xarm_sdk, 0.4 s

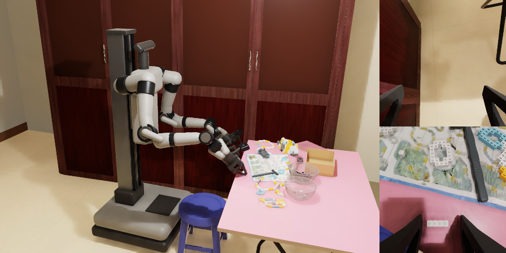R 638 -193 13, 60 38 -70, 53 -85 0, 42. L 518 279 -88, 73 14 -67, 1 -98 -20, 89. Base. Camera 938 -1772 820, -32 88 -34, 94 34 0
right.set_servo_cartesian([638.2, -193.0, 12.8, 179.8, -45.3, 32.2])
right.set_gripper_position(394)
left.set_servo_cartesian([517.8, 278.8, -88.4, -163.5, -45.9, -11.7])
left.set_gripper_position(843)
base.move(0.0, 0.0, 0.0)

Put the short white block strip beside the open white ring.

right.set_servo_cartesian([639.1, -191.1, 13.1, 180.3, -45.2, 32.3])
right.set_gripper_position(138)
left.set_servo_cartesian([517.9, 278.7, -88.3, -163.6, -46.0, -11.6])
